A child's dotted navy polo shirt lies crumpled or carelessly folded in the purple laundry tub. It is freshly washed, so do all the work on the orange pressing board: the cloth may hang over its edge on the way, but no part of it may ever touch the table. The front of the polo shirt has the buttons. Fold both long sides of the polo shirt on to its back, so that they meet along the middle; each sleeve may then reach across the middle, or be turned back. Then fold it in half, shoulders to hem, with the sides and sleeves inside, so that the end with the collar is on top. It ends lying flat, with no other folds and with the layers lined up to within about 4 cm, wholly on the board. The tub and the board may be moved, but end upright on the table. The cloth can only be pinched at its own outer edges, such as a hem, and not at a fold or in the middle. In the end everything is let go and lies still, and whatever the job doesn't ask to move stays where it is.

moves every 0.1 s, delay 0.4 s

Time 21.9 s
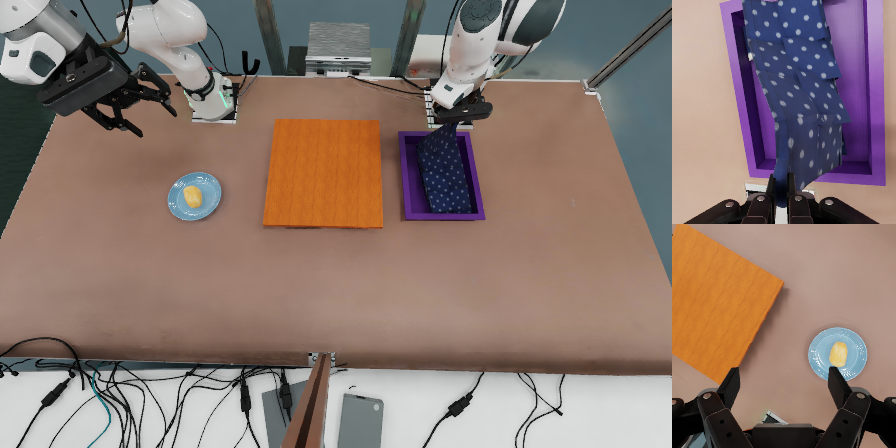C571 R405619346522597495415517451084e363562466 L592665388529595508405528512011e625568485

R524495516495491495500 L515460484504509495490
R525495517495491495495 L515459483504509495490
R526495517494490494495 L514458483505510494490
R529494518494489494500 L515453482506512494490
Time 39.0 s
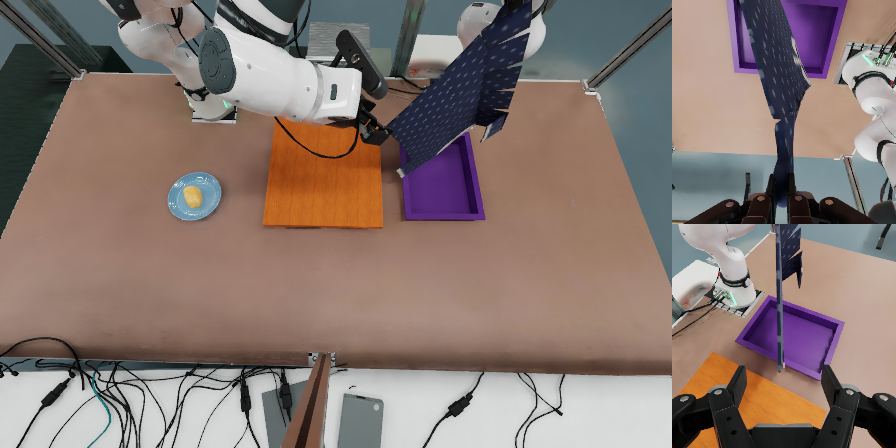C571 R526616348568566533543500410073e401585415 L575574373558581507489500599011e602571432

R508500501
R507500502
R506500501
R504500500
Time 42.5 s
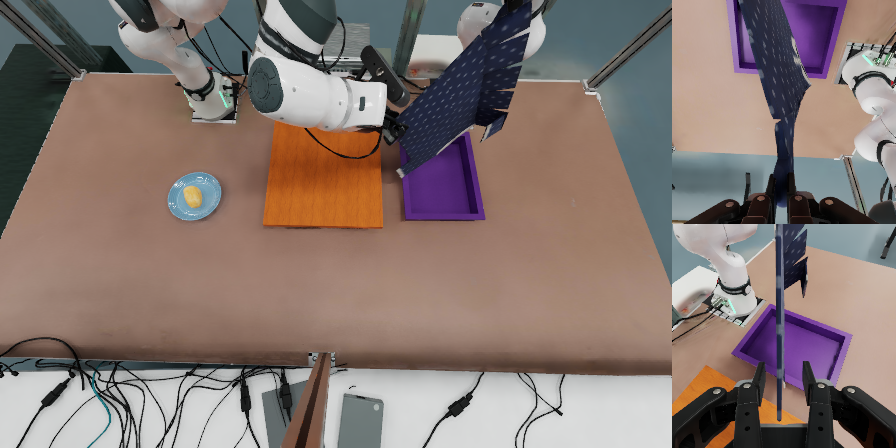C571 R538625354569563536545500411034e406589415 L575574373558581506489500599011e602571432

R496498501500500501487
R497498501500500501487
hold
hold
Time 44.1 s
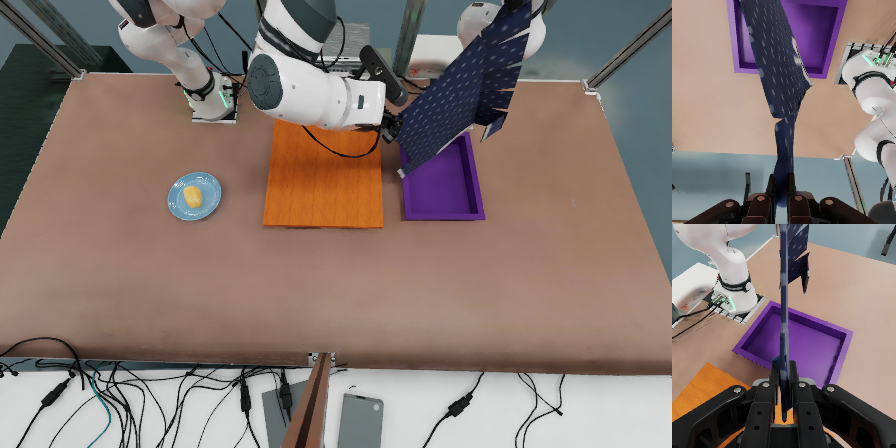C571 R537626355569564535545500411013e405588416 L575574373558581506489500599011e602571432

hold
hold
hold
hold
hold
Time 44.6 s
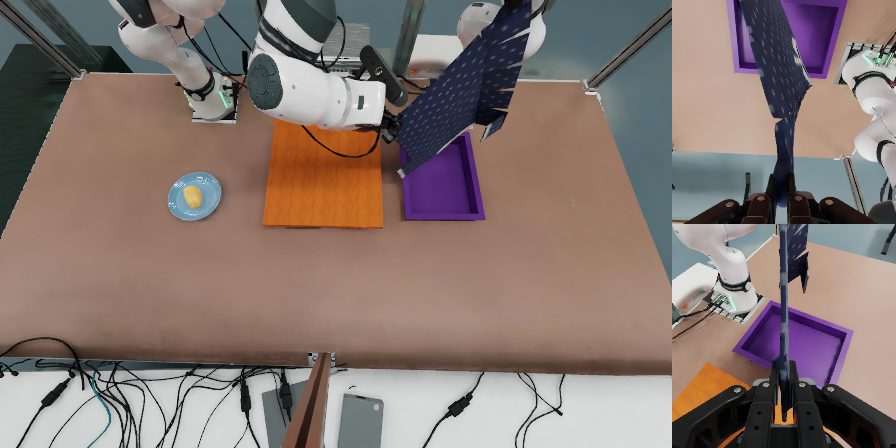C571 R537626354568564535545501411013e405588416 L575574373558581506489500599011e602571432

hold
hold
hold
hold
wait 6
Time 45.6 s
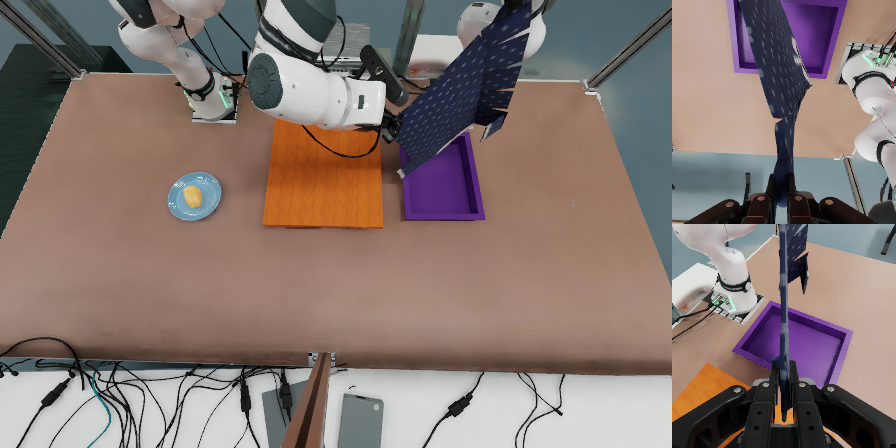C571 R537625354569564535545500411013e405588416 L575574373558581506489500599011e602571432

hold
R497498500 L498501499
R494497499499501501490 L496502498499500501490
R487494498498502503490 L491505495498501503490
R479490496497504505490 L486507493498502504490
R468484495495506508490 L479511489496503507490
R459479495494507509490 L475513486496503509490
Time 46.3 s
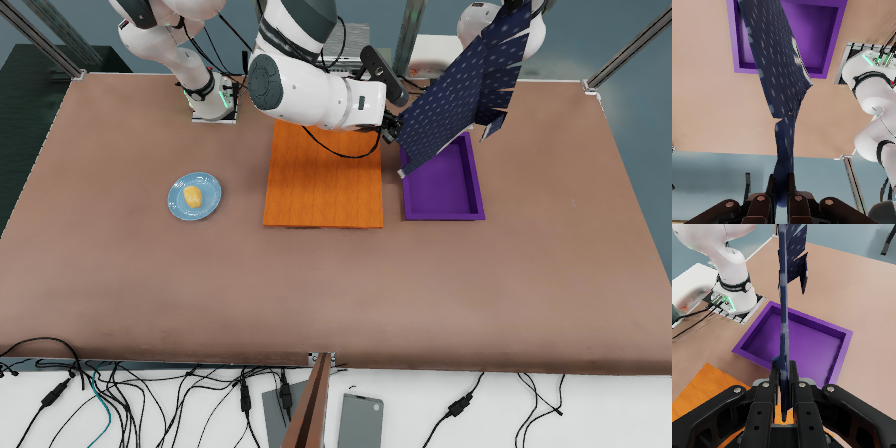C571 R537625354569564535545500411013e405588416 L575574373558581506489500599011e602571432

R451477497494508511490 L472515484495503510490
R447478500494508512490 L472516483495503510490
R451482502495508511490 L476515485495503508490
R451484502495508510490 L477515484495503508490
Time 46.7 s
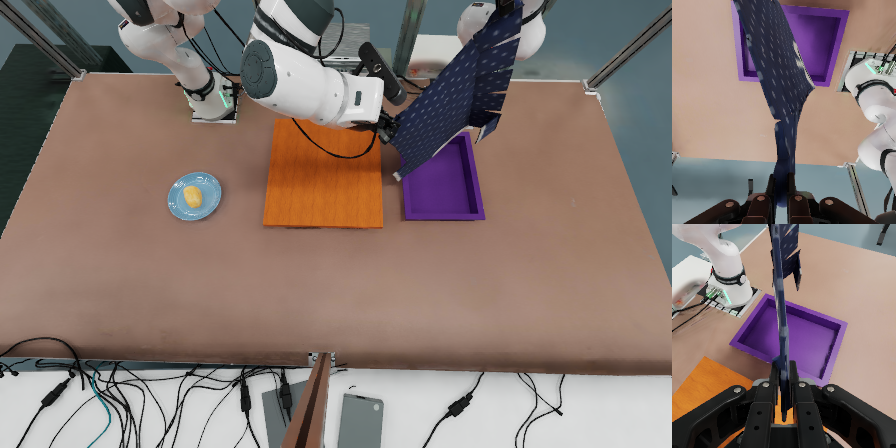C571 R535624352567567531543500409013e405587416 L572575371556583505490501599011e601571432

R451486502494508511490 L478516483495503508490
R453488502495507510490 L480516484495503507490
R452488500495508510490 L480516482495503507490
R450487498494508510490 L480516481494503508490
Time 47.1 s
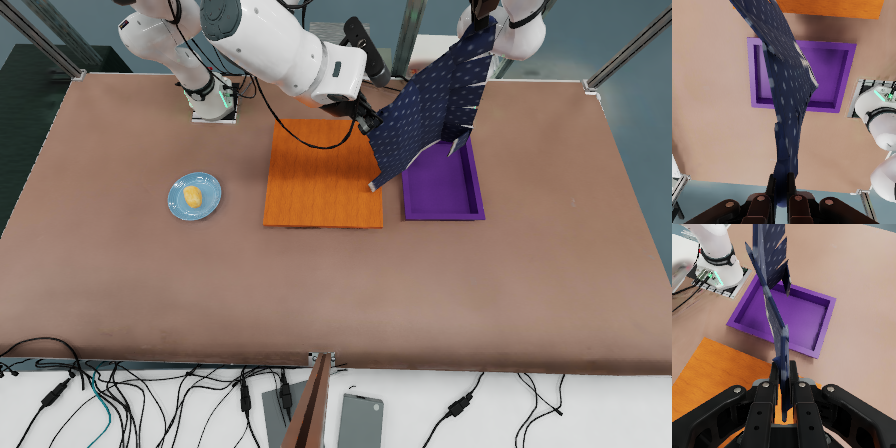C571 R522616348561577520535497406013e399580421 L561579367546589498493506600011e601571431

R454490498494507509490 L483515482494503507490
R453490496494507509490 L483515479494503507490
R452491494494508509490 L484515477494503507490
R456493495495507508490 L486513479494503506490
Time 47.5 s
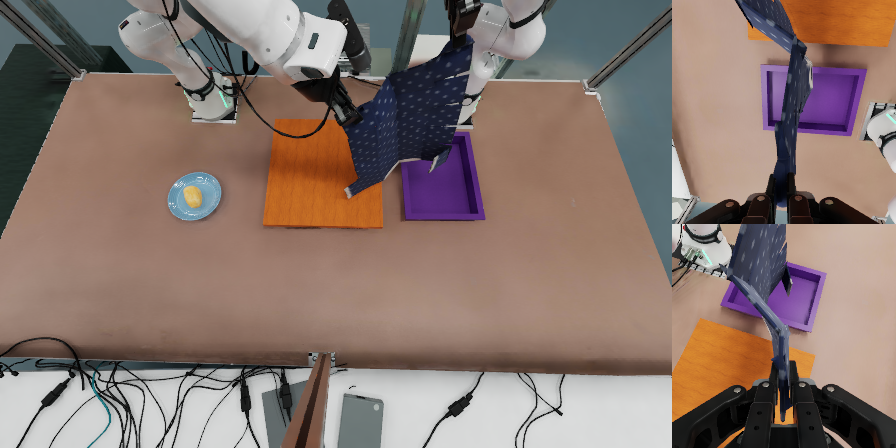C571 R510611345554584510527494404013e394575426 L553583361537593493495510599011e602571431

R456494493495507508490 L485513475494503507490
R455494491494508508490 L484514471494503507490
R459496492494507507490 L486513472495502506490
R458496491494507507490 L485515468495502506490
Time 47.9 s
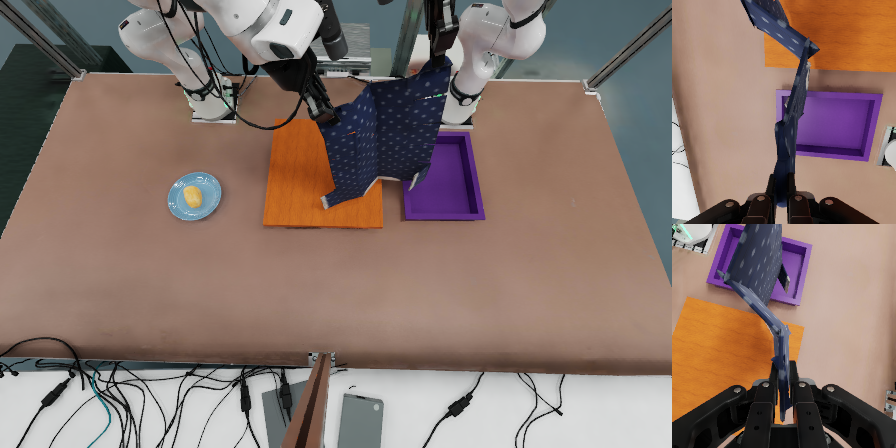C571 R498606340546589500520489403013e391572430 L544587354528595487498515599011e602571430

R457497490494507507490 L482516464495502507490
R459498490494506506490 L482516463496503507490
R458498488494506506490 L481517461496503507490
R456497487494507506490 L480516460495503507490
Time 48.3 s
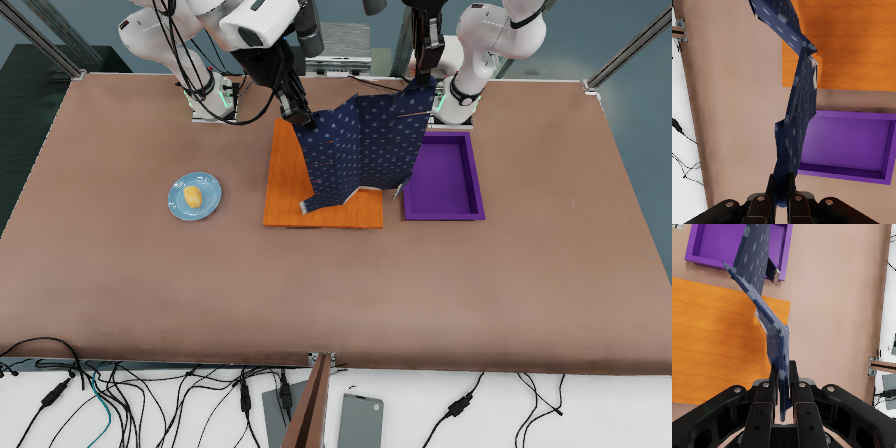C571 R487604334538592490513484402013e388570432 L538590346521596480499520598011e603571429

R460498489494506505490 L482513463495503507490
R463498490495506504490 L484510466496503506490
R468499493495505504490 L488508469496503506490
R471499494495504503490 L490505472496502505490
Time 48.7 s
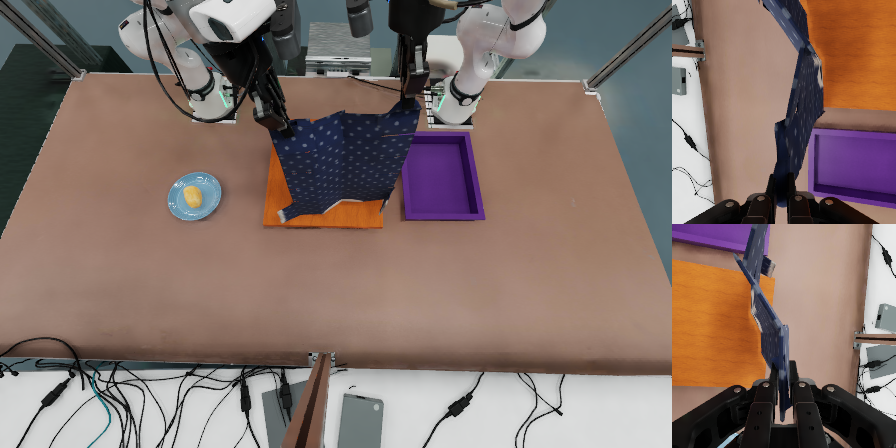C571 R478602329531594482508479403013e386569433 L532593338514596476500524597011e602573426

R478500497496502502490 L493503477497502504490
R481501499497502501490 L495502480497502503490
R482501500497502501490 L496501481497502503490
R483502501 L496501482497502502490
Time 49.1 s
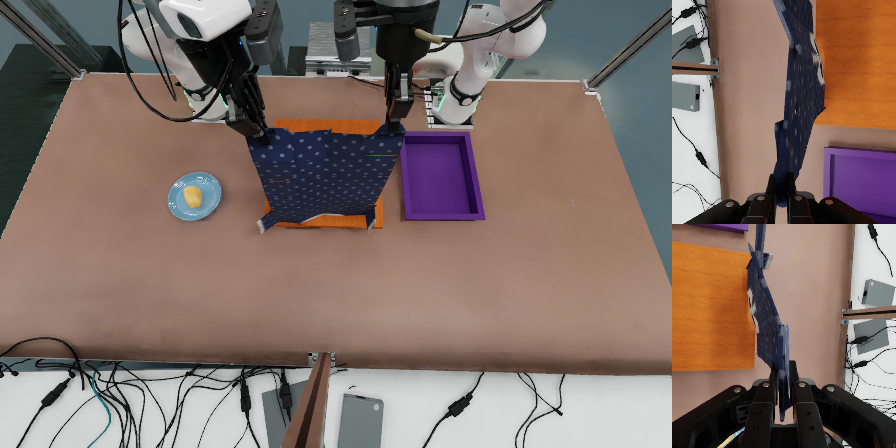C571 R467600323522594474502473404013e384568434 L525598328506596472500528596011e601575422

R484502501498501501490 L498501483497502502490
R484502502 L498501484498502502490
R484501502498501501490 L498501484498502501490
R485501502 L499501484498502501490
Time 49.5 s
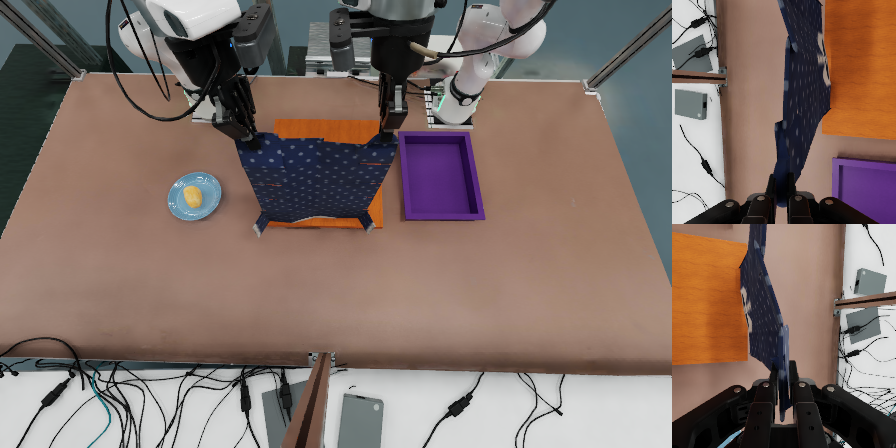C571 R463600320519594471500470405013e383568435 L522599324503595470500530595011e600576420

R487501504 L499501485497502501490
R489502505 L500500487497502501490
R491502506 L502499490498502500490
R492502506 L504499491
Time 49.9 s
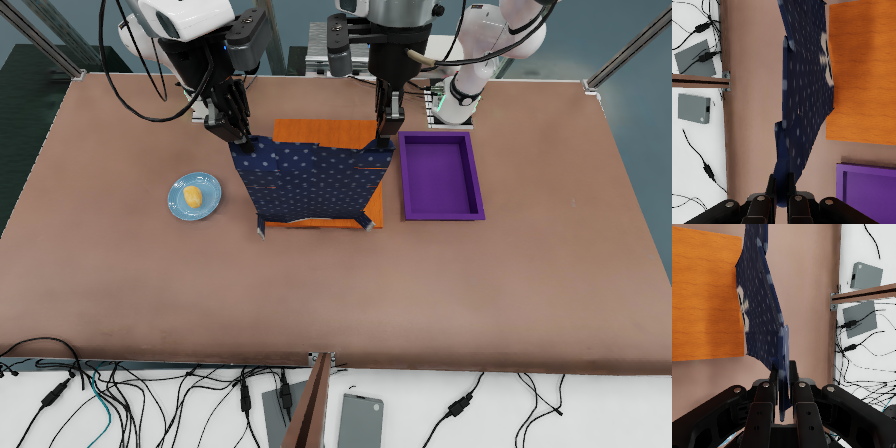C571 R461600318517594469499469405013e383568435 L521600322501595470499530595011e600577419

R492503507 L504498492
R492503507 L504499492
R492504507 L504499492
R493506507 L503499494
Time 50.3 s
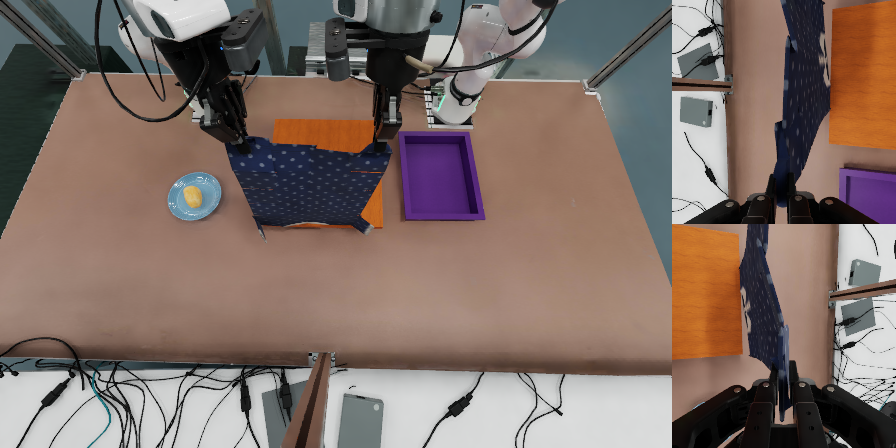C571 R460599318517593469498468405013e383568435 L519600320499595469499531595011e599578418

R496508505 L503499495
R499508502 L502499497
R501506499
R502503498
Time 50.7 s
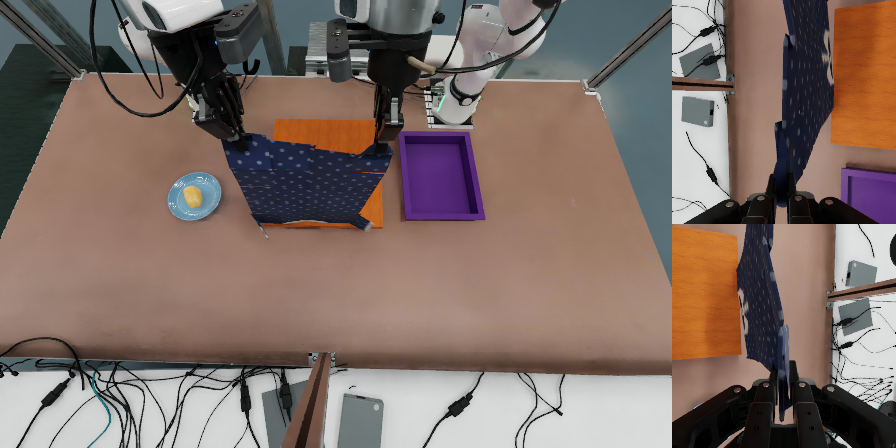C571 R459598318518593467498467406013e381567436 L520600319499595469499531595011e599578418

R502500497
R502499497
R502499497
R502499497
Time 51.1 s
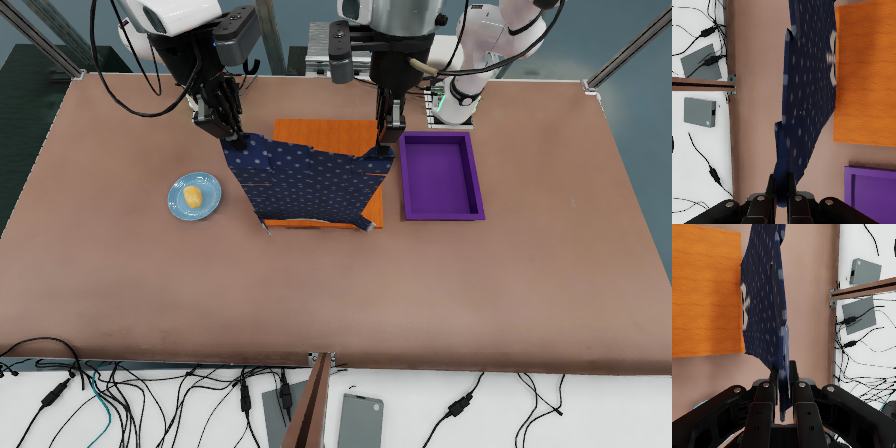C571 R457600320517593468498468405013e380566438 L520600318499595468501532595011e600578418

R502499497
R502499498
R502499498
R502499498
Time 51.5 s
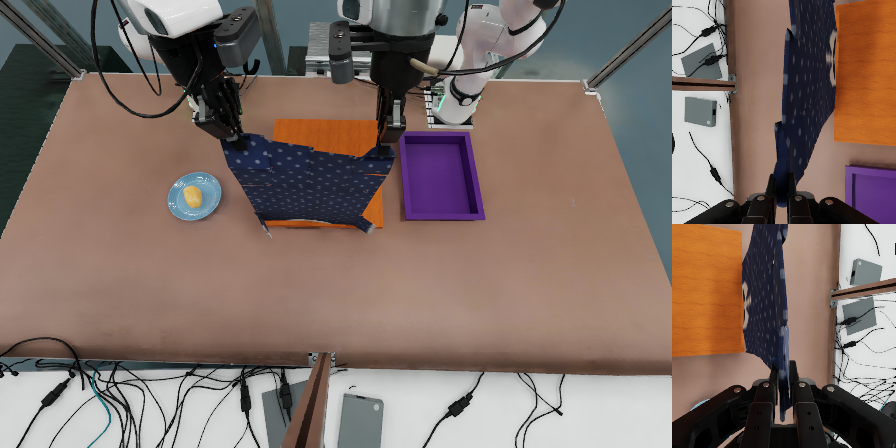C571 R457600320517593468499468405013e380566438 L521600318499595468501532595011e600578418

R502499498
R502499498
R501500498
hold
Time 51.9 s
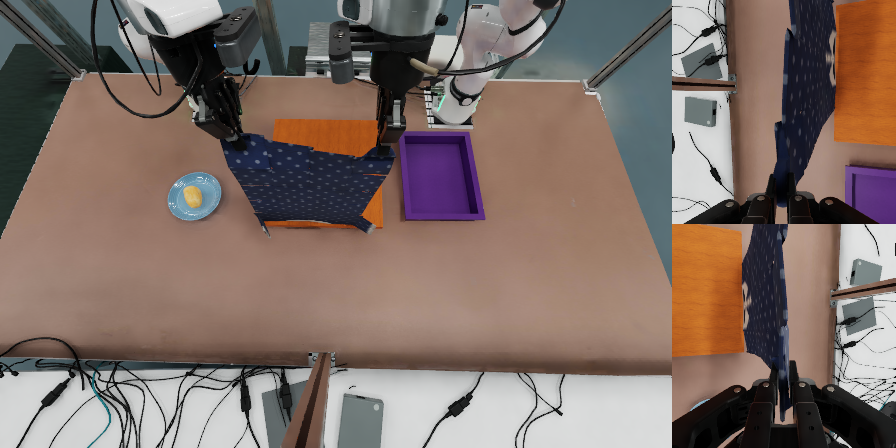C571 R457600320517593468499468405013e380566438 L521600318499595468501532595011e600578418

hold
hold
R500500502
R500499502
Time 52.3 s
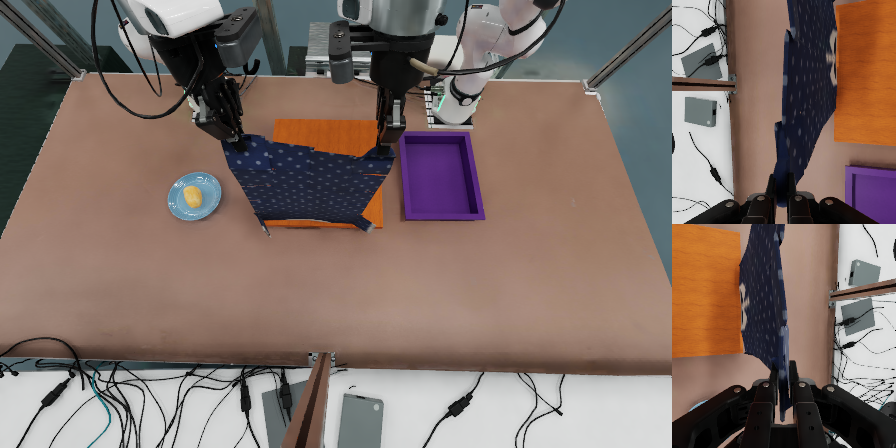C571 R458600319517593468499468405013e380566438 L520600318499595468501532595011e600578418

R500500502
R499500502
R499500502
hold
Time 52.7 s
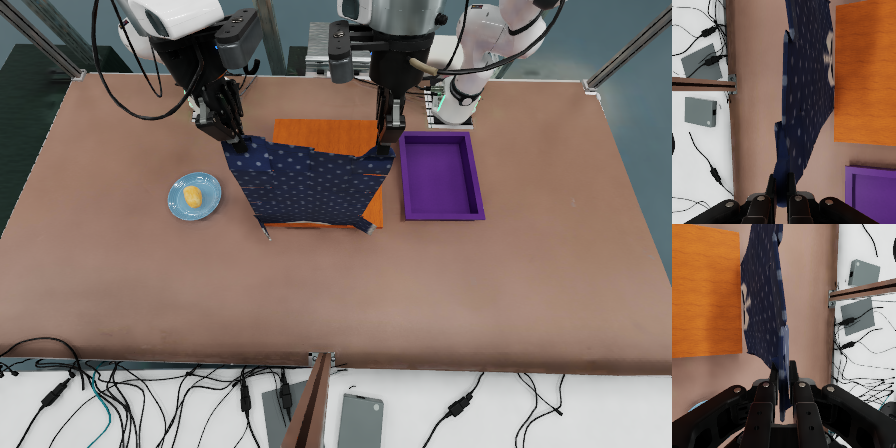C571 R458600319517593468499468405013e380566437 L520600318499595468501532595011e600578418

hold
hold
hold
hold
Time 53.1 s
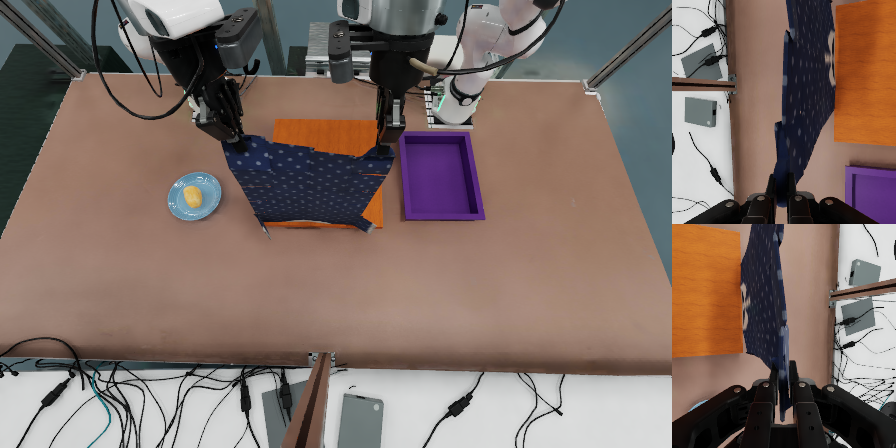C571 R458600319517593468499468405013e380566437 L520600318499595468501532595011e600578418

hold
hold
hold
hold
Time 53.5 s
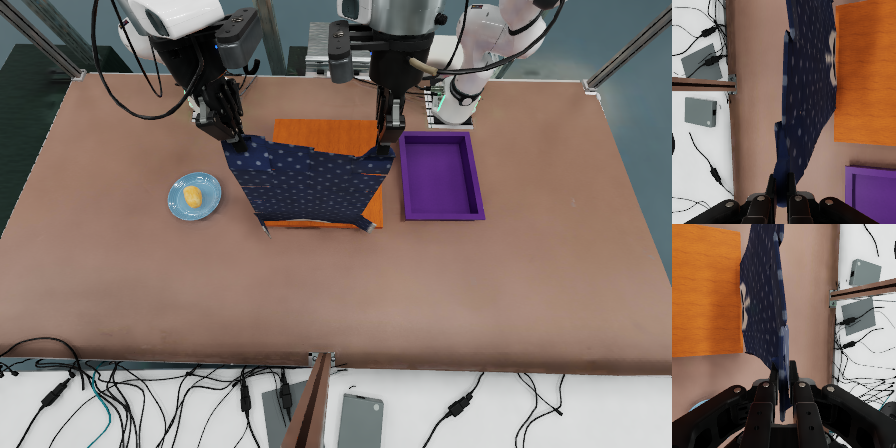C571 R458600319517593468499468405013e380566437 L520600318499595468501532595011e600578418

hold
hold
hold
hold
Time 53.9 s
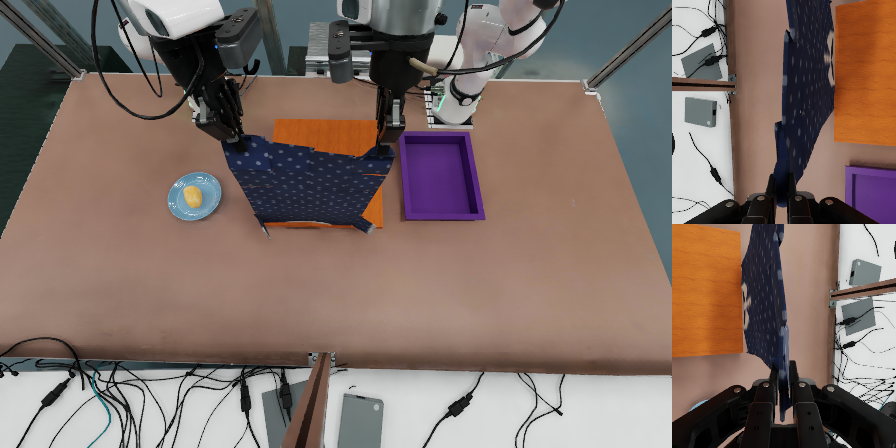C571 R458600319517593468499468405013e380566437 L520600318499595468501532595011e600578418

hold
hold
hold
hold
hold
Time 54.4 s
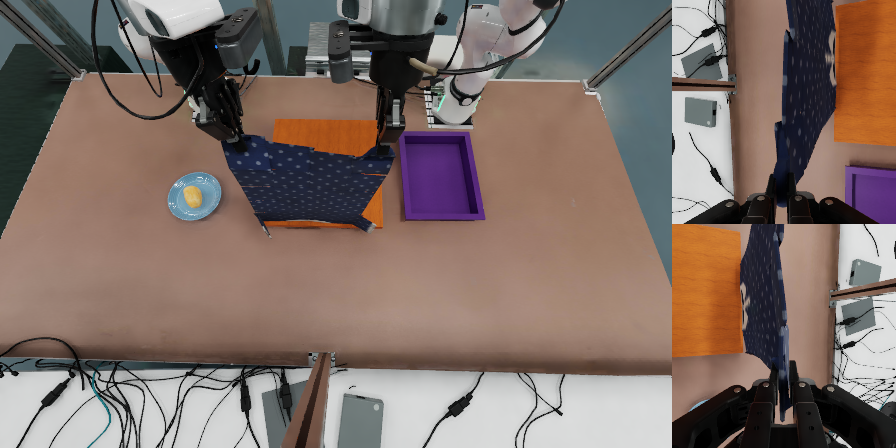C571 R458600319517593468499468405013e380566437 L520600318499595468501532595011e600578418

hold
hold
hold
hold
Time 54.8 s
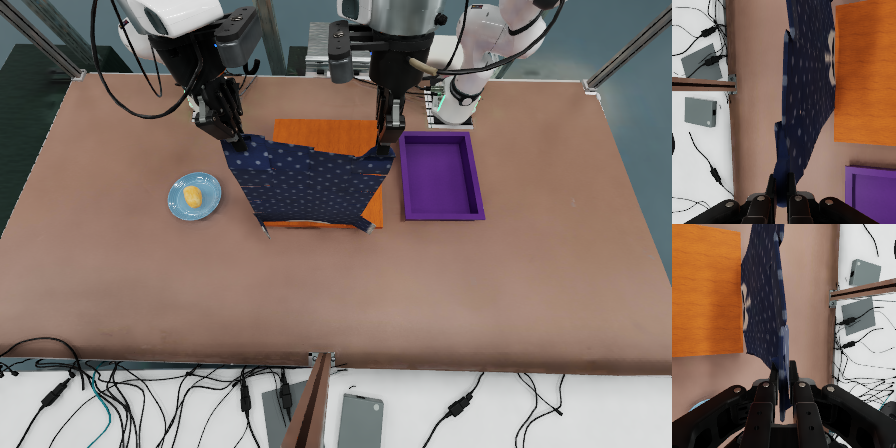C571 R458600319517593468499468405013e380566437 L520600318499595468501532595011e600578418

hold
hold
hold
hold
hold
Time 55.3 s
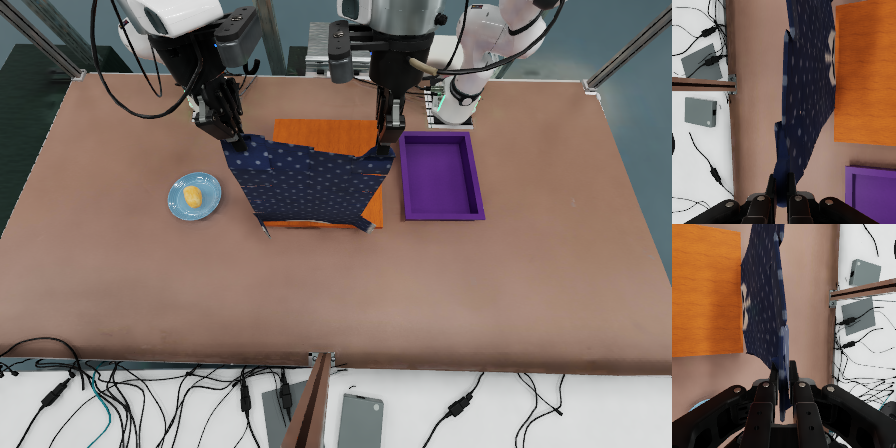C571 R458600319517593468499468405013e380566437 L520600318499595468501532595011e600578418

hold
hold
hold
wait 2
R500503499 L500500499
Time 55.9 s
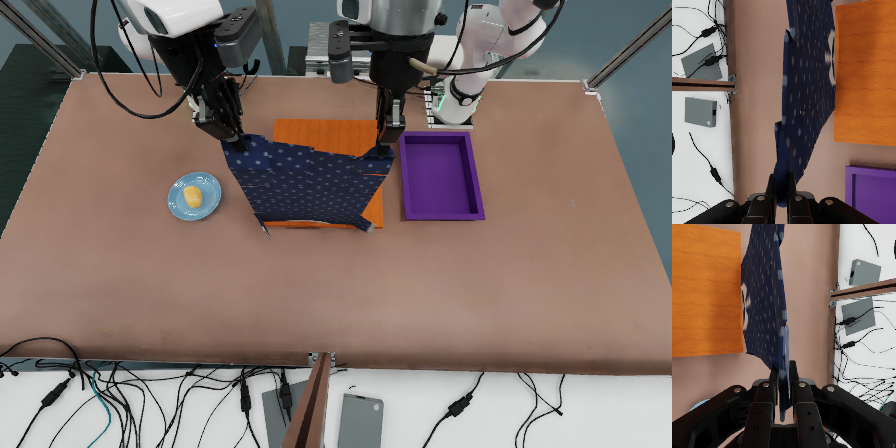C571 R458600319517593468499468405013e380566437 L520600318499595468501532595011e599578417

R500505497 L500499497
R500509492 L501497493
R499513488 L501496489
R500517485 L501499488
R501520483 L500503487
R502525485 L499512491
R503528487 L500519494
R503529490 L500524497
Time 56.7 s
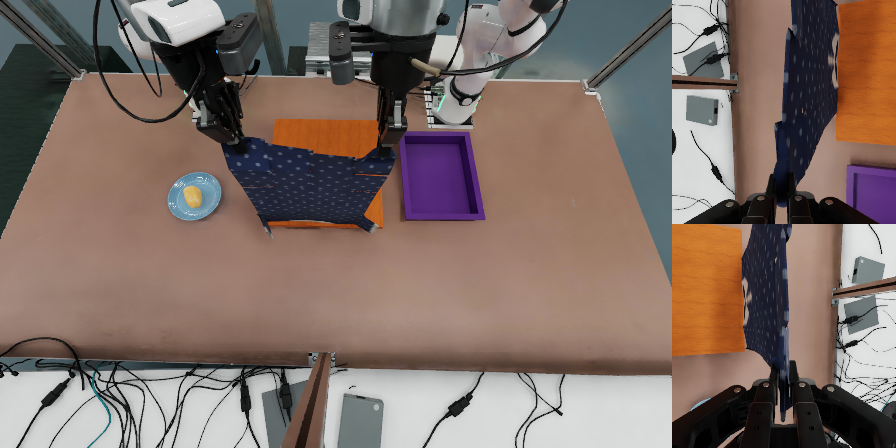C571 R457602319517594469499469405013e380566437 L521599316500595467500533595011e599579416

R503530492 L502527499
R502524494 L505525502
R501518495 L508520506
R501509497 L510511510
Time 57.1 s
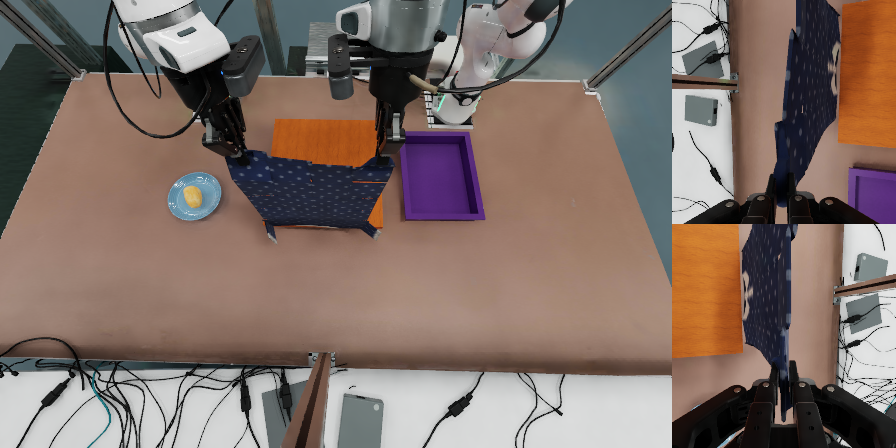C571 R457609317516594469498469405013e380567437 L520602313500595468500532595011e597581414

R501503499 L510504514
R501499503 L510501517
R501497506 L509500519
R501497510 L509501522
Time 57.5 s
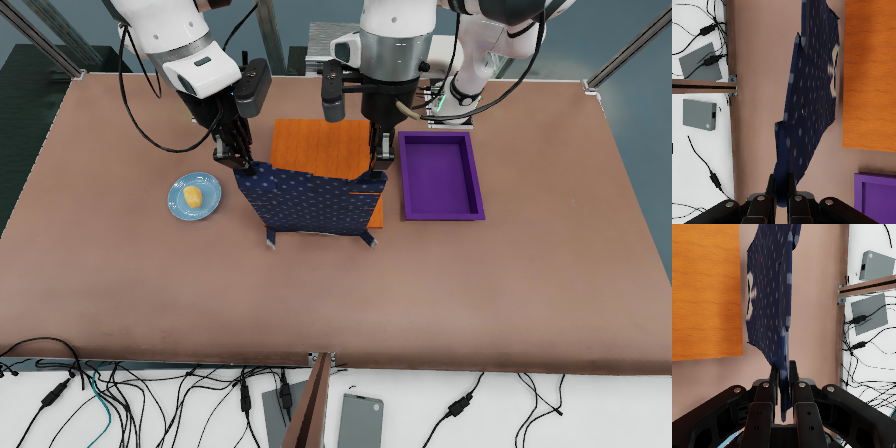C571 R457617316516594469498469405013e380566437 L518610311500595468501532595011e598581414

R502497513 L509502523
R502498516 L509503526
R502498518 L510503528
R502498521 L510503531
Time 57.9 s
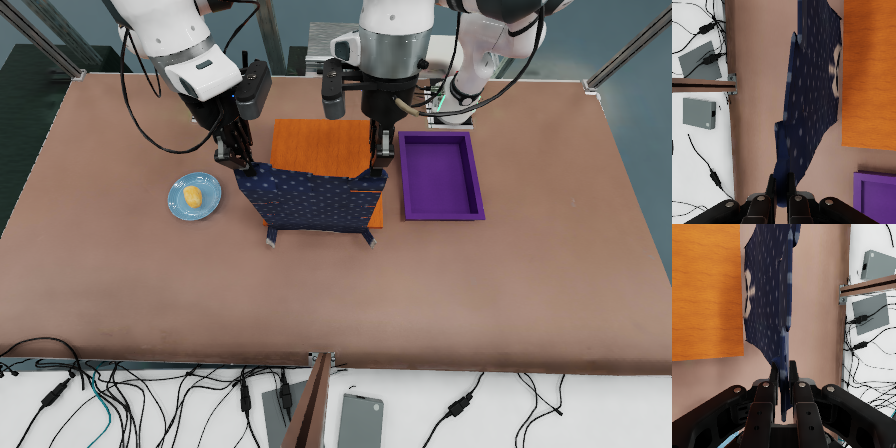C571 R457617317516594470498469405013e380566438 L519610313500594467501533594011e600579416

R502498523 L511503534
R502498526497501500490 L511504536
R501498528497501501490 L512505538
R500500530497501501490 L512506541
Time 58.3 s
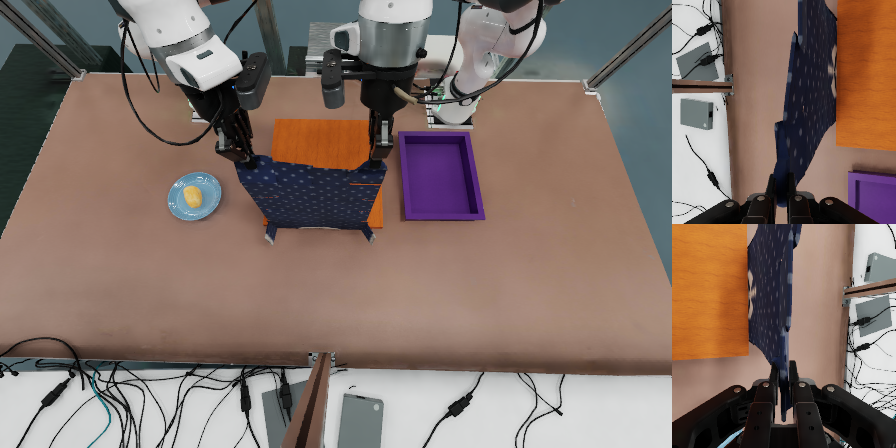C571 R457617321517594470500470405013e378565441 L518609317500594467502533594011e601577419

R499500531496501501490 L513508542
R498505533496501501490 L513512545
R498509535496501501490 L514517547
R498515538496501501490 L515524549
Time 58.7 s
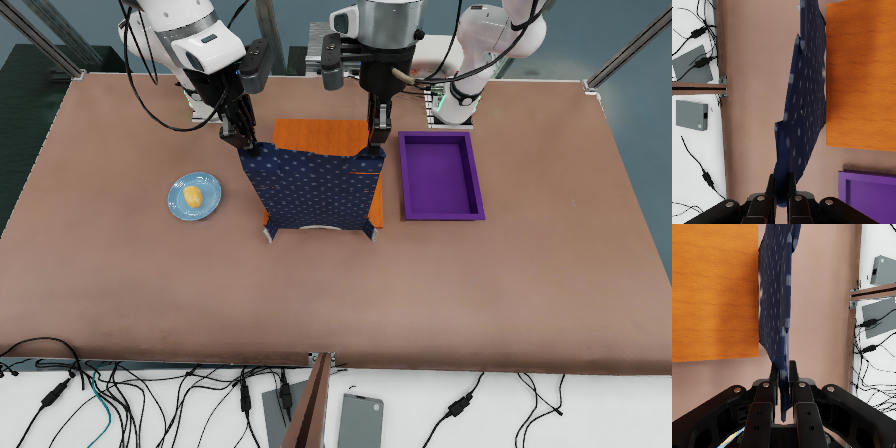C571 R458617329518594471500471404013e374563446 L518609325500594467502533594011e604573425

R498519540496501501490 L517529550
R498514528496501501490 L518525538
R497516528497501500490 L519528537
R498518527497501500490 L519530538
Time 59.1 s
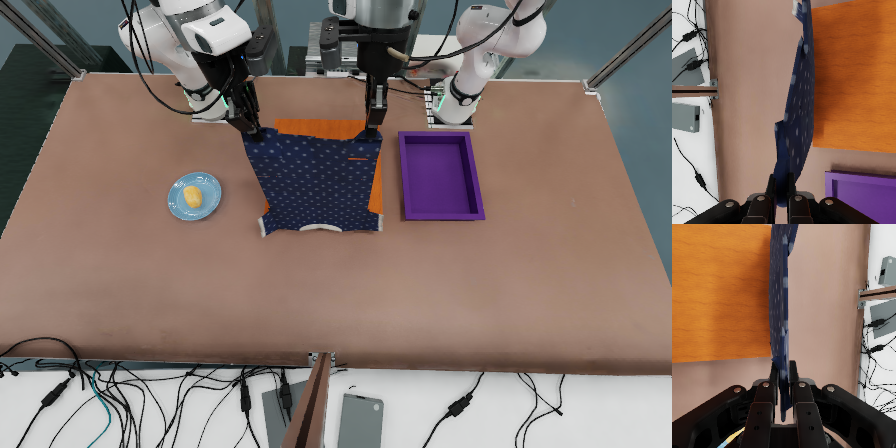C571 R458619340518594471500470404013e370562453 L517610335499595468503532595011e607569433

R498518524496501500490 L517530535
R499522528496501500490 L517534538
R500524530496501500490 L518536539
R499526532496501500490 L518538540
